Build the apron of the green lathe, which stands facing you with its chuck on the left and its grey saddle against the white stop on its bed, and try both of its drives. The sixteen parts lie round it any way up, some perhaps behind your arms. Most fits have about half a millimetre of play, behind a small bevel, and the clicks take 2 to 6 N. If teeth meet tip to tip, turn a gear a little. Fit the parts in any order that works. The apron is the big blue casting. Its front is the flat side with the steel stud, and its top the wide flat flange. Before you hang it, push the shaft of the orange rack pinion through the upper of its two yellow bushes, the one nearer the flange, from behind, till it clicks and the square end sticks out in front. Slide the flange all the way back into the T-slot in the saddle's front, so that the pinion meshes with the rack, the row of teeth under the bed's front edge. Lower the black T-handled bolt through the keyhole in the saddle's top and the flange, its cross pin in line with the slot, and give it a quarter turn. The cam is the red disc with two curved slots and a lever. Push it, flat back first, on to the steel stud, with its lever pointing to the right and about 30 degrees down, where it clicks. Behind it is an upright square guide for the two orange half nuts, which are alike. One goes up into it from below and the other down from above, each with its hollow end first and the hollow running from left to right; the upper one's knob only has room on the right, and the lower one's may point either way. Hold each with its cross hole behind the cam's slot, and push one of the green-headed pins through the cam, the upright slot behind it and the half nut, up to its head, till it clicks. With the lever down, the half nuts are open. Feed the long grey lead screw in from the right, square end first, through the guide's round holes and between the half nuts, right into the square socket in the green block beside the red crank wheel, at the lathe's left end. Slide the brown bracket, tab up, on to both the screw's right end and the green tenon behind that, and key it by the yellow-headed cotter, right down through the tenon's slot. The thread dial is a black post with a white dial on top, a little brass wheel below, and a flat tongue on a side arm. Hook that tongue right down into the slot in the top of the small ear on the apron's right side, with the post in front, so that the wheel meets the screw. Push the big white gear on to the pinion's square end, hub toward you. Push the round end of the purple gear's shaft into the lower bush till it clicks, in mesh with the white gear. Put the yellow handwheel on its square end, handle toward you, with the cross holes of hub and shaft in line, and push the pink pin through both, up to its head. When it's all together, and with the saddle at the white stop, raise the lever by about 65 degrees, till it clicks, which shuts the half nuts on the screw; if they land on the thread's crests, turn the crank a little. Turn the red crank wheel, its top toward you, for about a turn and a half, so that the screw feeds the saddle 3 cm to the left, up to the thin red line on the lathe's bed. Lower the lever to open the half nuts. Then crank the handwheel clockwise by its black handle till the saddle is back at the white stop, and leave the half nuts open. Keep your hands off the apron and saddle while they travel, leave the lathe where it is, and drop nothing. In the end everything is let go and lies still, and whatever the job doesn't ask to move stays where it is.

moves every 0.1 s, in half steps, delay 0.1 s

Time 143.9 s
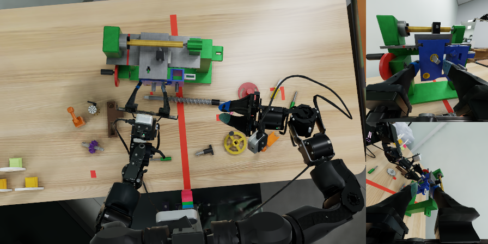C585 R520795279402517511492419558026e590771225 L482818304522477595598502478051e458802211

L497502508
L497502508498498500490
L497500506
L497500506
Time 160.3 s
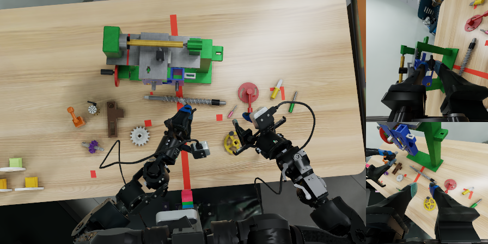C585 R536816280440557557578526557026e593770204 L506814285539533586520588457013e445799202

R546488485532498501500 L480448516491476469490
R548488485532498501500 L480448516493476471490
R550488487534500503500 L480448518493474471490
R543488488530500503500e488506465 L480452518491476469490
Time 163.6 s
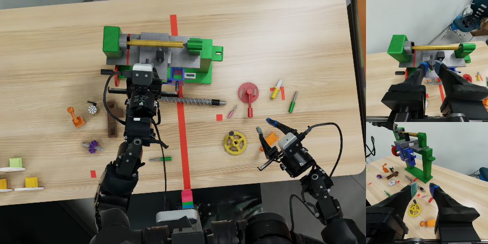C585 R550809276437527573576504565026e593765193 L480793310510554583599496490013e457797225

L500510502
L500512498
L502508498e484496500
L502512498e482496500
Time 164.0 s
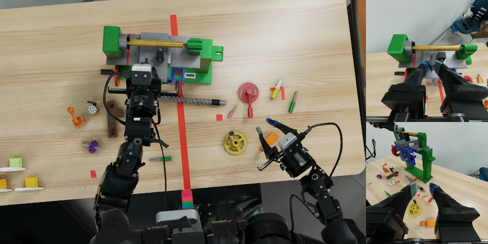C585 R550809276437527573576504565026e593765193 L480794310510553584600495492013e457798224

L500512498
L502510500
L500510500
L502514498
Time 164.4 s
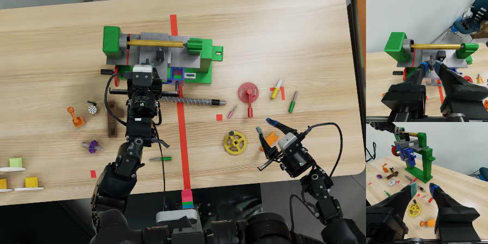C585 R550809276437527573576504565026e593765193 L480795310509552585600495492013e455797224

L502518496
L502516496
L502514496
L502514496
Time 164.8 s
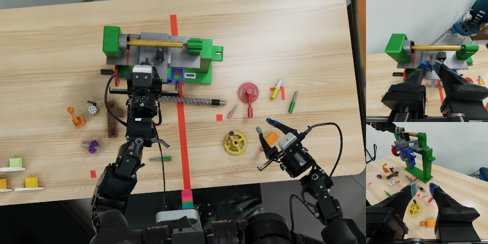C585 R550809276437527573576504565026e593765193 L480795311509550586600495492013e455798223

L503514494
L503514494
L503514494494502499490
L502514496
L500512496
L500500500500500500490
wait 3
L500496498
L498488496496500500490
L499488494494500499490
L498488496496500500490
L498484502
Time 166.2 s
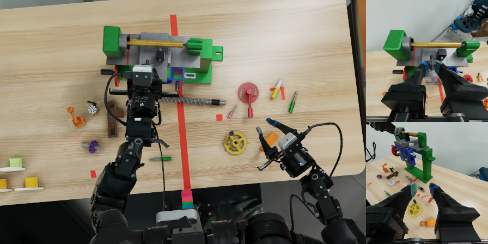C585 R550809276437527573576504565026e593765193 L480796310510555583600495492013e455797224

L500484502
L500486502
L500486502
L498488504
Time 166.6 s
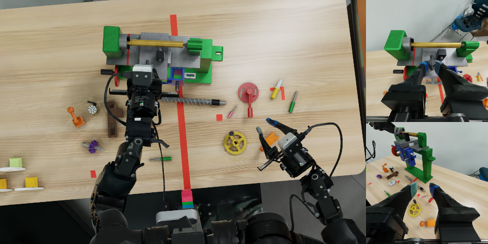C585 R550809276437527573576504565026e593765193 L480795309510555583600495492013e455797224

L498492504
L498496502
hold
L498500502
L498504502
L498504502
L498502502
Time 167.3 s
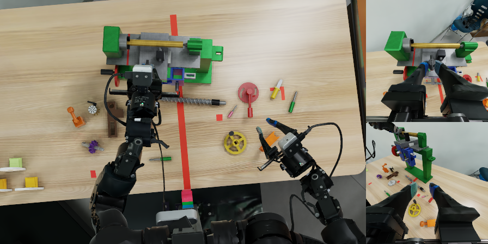C585 R550809276437527573576504565026e593765193 L480795310510554583600495492013e455797224

L498506502
L498510500
L500510500
L500512498
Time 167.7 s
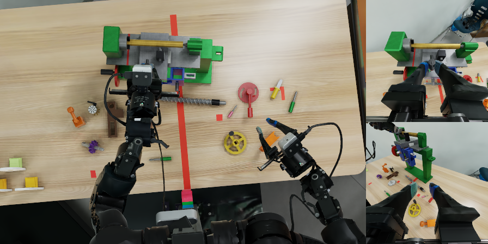C585 R550809276437527573576504565026e593765193 L480796310510554584600495492013e455797224

L500512500
L500514500e492498497
L500514500e492498497
L500514500
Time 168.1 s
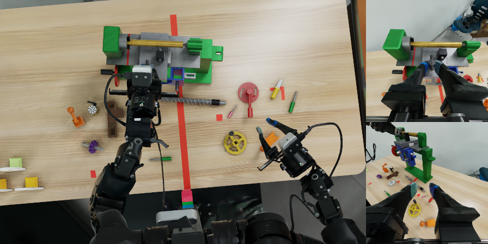C585 R550809276437527573576504565026e593765193 L480797310510554584600494492013e454797223

L502510500
L500508498
L500504498
hold
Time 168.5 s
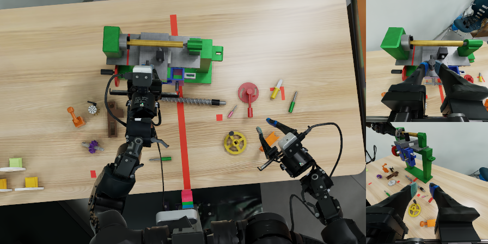C585 R550809276437527573576504565026e593765193 L480798310510554584600495492013e454797223

hold
L500504500
L502502500
L502498500
L502504498
L502508500
L502514498
L502516498
L502516498
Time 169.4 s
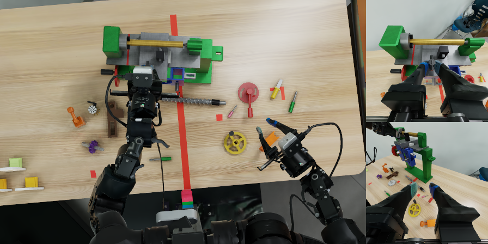C585 R550809276437527573576504565026e593765193 L480799310509554584600495492013e454798222

L502516498
L502514498
L502512496496502500490
L502508496
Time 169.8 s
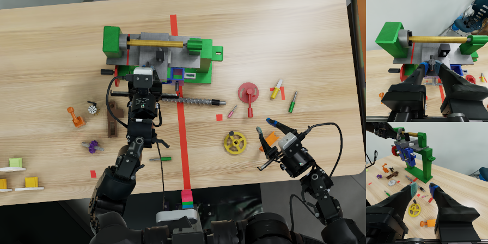C585 R550809276437527573576504565026e593765193 L480801310509553584600495492013e454798221

L502504498
L502504498
L502504498
L502504498
L502504498
L502504498
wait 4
L502500500500510500490
L502498500500520500490
L500498500500526500490
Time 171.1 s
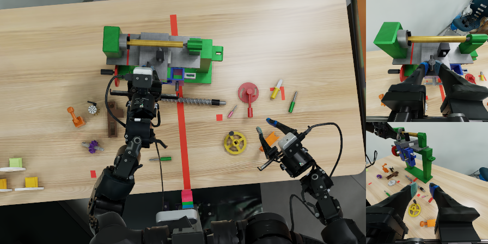C585 R550809276437527573576504565026e593765193 L480802310513554583599495488013e453798221

L500498500500528500490
L500498500502530500490
L500498500502528500490
L500498500500528500490
